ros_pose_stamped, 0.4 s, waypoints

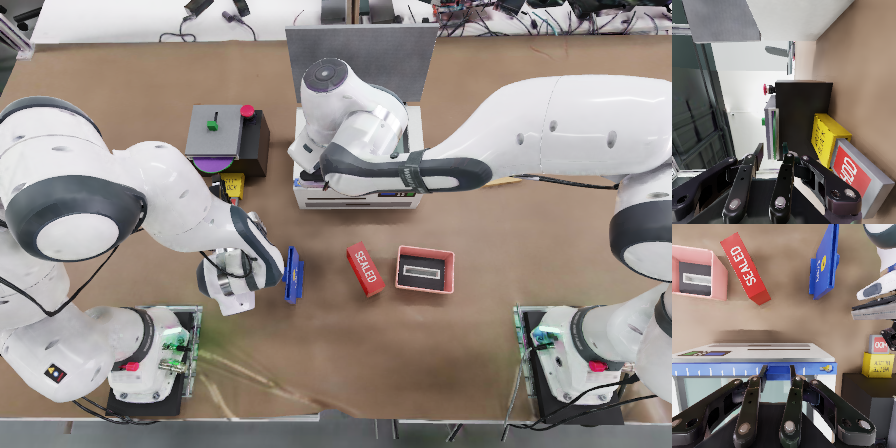R 365 58 177, 0 0 -100, 2 100 0, 36. L 388 368 113, 97 24 0, 0 0 -100, 31. Camera -14 35 938, 32 2 -95, 0 -100 -2
right_pose: {position: {x: 0.3650, y: 0.0584, z: 0.1766}, orientation: {x: -0.008, y: -1.000, z: 0.000, w: 0.000}}
right_gripper: {position: 0.0360}
left_pose: {position: {x: 0.3881, y: 0.3681, z: 0.1128}, orientation: {x: -0.556, y: 0.438, z: -0.434, w: 0.557}}
left_gripper: {position: 0.0306}

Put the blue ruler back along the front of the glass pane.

right_pose: {position: {x: 0.3639, y: 0.0572, z: 0.1709}, orientation: {x: -0.010, y: -1.000, z: -0.002, w: 0.001}}
right_gripper: {position: 0.0003}
left_pose: {position: {x: 0.3880, y: 0.3681, z: 0.1126}, orientation: {x: -0.556, y: 0.438, z: -0.434, w: 0.557}}
left_gripper: {position: 0.0300}
